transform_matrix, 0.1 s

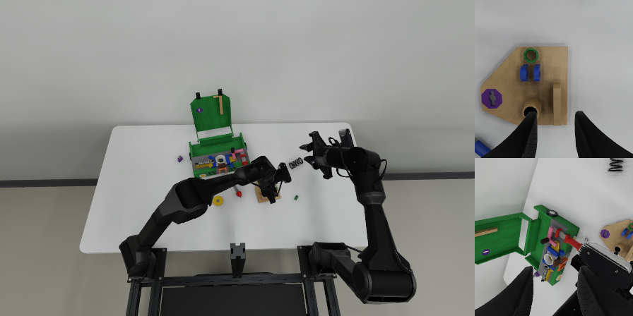R 276 -238 323, 56 35 -75, -66 -36 -66, 33. L 248 -141 86, 5 -17 -98, -97 -23 -1, 26. Camera -126 -9 991, 50 -1 -87, -2 -100 1
right matrix: 0.501 -0.658 0.562 0.276 -0.865 -0.359 0.350 -0.238 -0.028 -0.662 -0.749 0.323; gripper: 0.033
left matrix: 0.223 -0.973 0.053 0.248 -0.958 -0.229 -0.171 -0.141 0.179 -0.013 -0.984 0.086; gripper: 0.026

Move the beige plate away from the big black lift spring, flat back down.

right matrix: 0.501 -0.658 0.562 0.276 -0.865 -0.359 0.350 -0.238 -0.029 -0.662 -0.749 0.323; gripper: 0.034
left matrix: 0.216 -0.976 0.042 0.247 -0.961 -0.220 -0.170 -0.146 0.175 -0.003 -0.984 0.065; gripper: 0.027
